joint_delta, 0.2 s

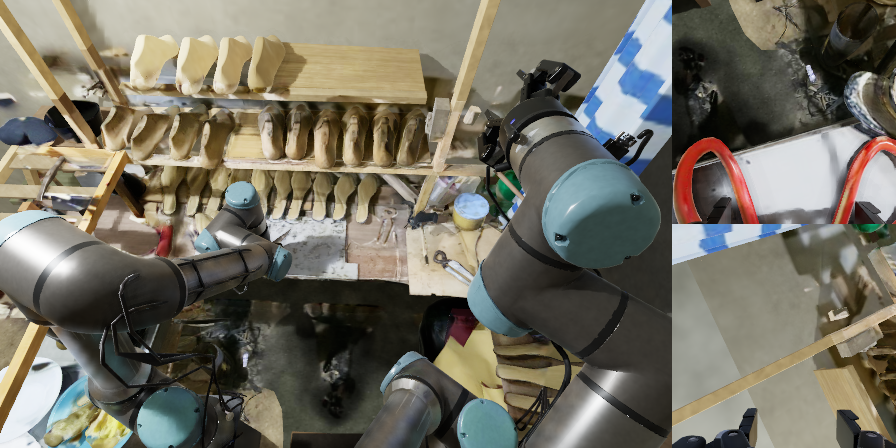R joints 54 -136 100 -121 -61 -75, 372 -252 690, 93 -8 -35, -28 47 -84, 59. L joints 64 -76 125 -139 -90 -8, 468 225 18, 0 0 -100, 31 95 0, 88. Camera -91 -33 1047, 56 4 -83, 4 -100 -1

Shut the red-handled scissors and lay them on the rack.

R500500500500500500501 L501505502493500500500
